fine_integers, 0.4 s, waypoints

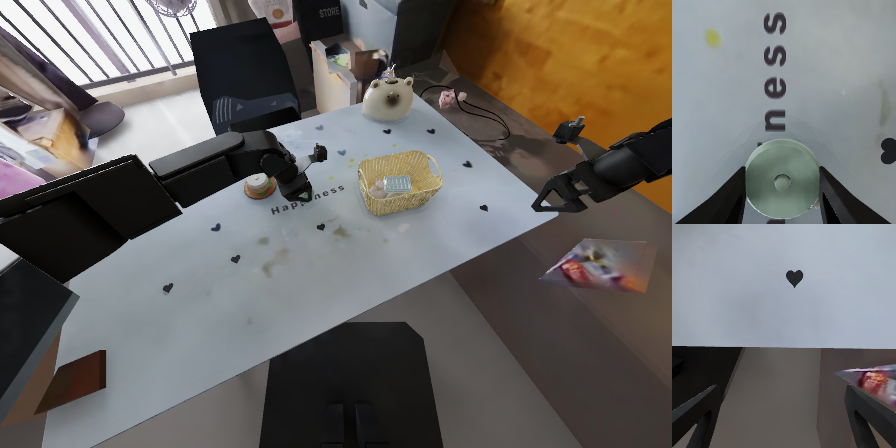R 466 -400 154, 15 7 -99, 42 -91 0, 81. L 579 117 45, 13 -30 -95, -92 -39 0, 45. Base. Camera 217 24 502, 50 2 -87, -1 -100 -2
46613,-39988,15363,-30236,-6624,-2562,8144,57931,11693,4451,24414,-16165,4088,4527,0,0,0

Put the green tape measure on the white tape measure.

46630,-39967,15378,-30213,-6639,-2579,8198,61450,21877,6676,24415,-16148,4056,2625,-1,0,3
